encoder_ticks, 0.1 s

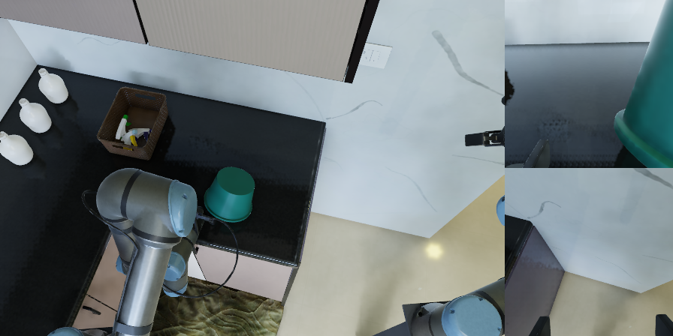R joints -73 -55 -111 -77 83 15, 382 -549 439, 48 -1 -88, -1 -100 0, 88. L joints -112 -149 -134 81 95 -2, 479 172 25, 89 -29 -35, -31 -95 0, 87. Camera -101 50 1274, 47 -3 -88, -7 -100 0
1216,1419,783,1168,2990,2224,88,773,357,523,2967,3123,2030,87

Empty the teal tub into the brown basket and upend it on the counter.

1216,1419,783,1168,2990,2224,88,782,345,497,3000,3115,2033,88
